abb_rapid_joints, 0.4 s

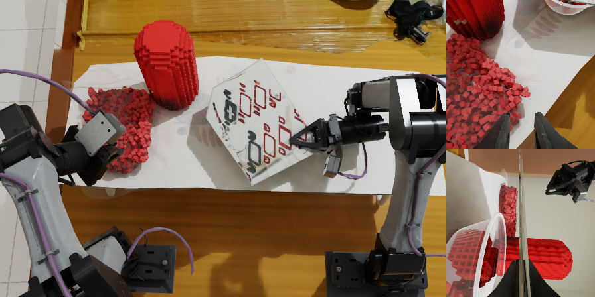R joints 3 135 71 -92 -82 111, 272 -92 91, -18 98 -5, -6 4 100, 3. L joints 33 63 50 -69 39 77, 210 287 173, 44 -47 -77, -72 -69 1, 19. Camera -47 50 933, 33 2 -94, 4 -100 -1
T_ROB_R: MoveAbsJ [3.2,135.2,71.4,-91.7,-82.4,111.2], vmax, fine, tool0;
T_ROB_R: g_MoveTo 2.8;
T_ROB_L: MoveAbsJ [33.4,63.3,49.9,-68.8,39.1,76.6], vmax, fine, tool0;
T_ROB_L: g_MoveTo 18.6;

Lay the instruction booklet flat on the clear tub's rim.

T_ROB_R: MoveAbsJ [3.2,138.1,73.7,-89.6,-80.4,111.3], vmax, fine, tool0;
T_ROB_R: g_MoveTo 0.0;
